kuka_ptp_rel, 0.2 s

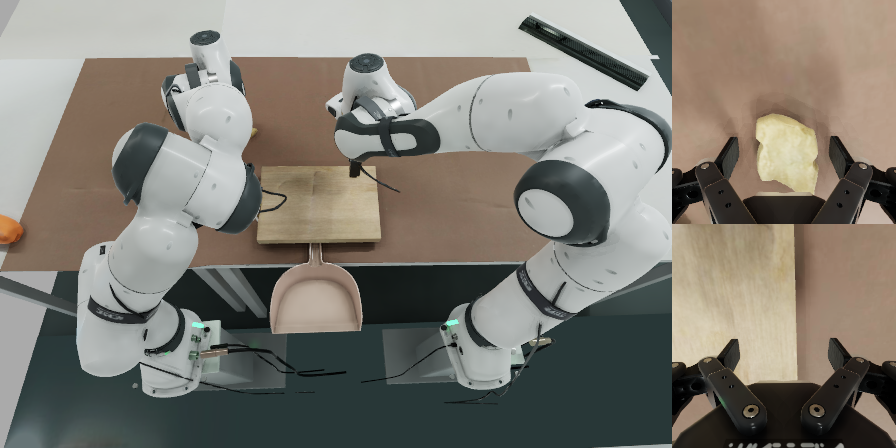R joints 30 4 6 -127 0 132 -50, 427 -80 72, -1 2 -100, 100 -5 -1, 88. L joints 100 -40 -111 -114 -46 123 -62, 577 270 11, 1 0 -100, 98 -21 1, 87. Camera -168 -1 920, 43 -3 -90, -2 -100 2

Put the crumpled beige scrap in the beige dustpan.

R: PTP_REL {A1 -0.71, A2 3.78, A3 -2.52, A4 5.12, A5 0.43, A6 -1.43, A7 11.43}
R: GRIP(87.5)
L: PTP_REL {A1 0.08, A2 0.12, A3 -0.09, A4 -0.03, A5 0.11, A6 0.09, A7 -0.03}
L: GRIP(87.6)
